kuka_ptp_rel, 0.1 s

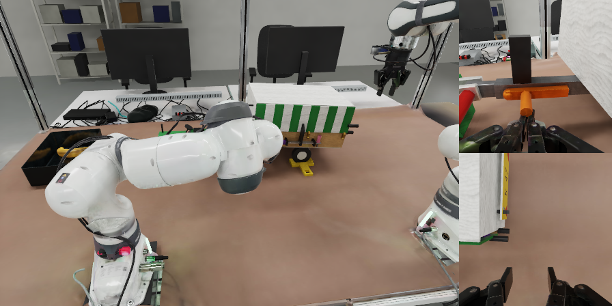R joints -16 -32 19 -135 11 106 -2, 399 -472 364, 0 0 -100, 3 -100 0, 46. L joints -108 74 66 -110 137 171 146, 563 125 81, 93 -14 -33, -16 -99 -3, 1. Camera -546 287 723, 84 -11 -53, -13 -99 1

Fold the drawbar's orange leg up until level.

L: PTP_REL {A1 0.03, A2 0.00, A3 -0.05, A4 0.00, A5 -0.07, A6 -0.04, A7 0.07}
L: GRIP(1.8)
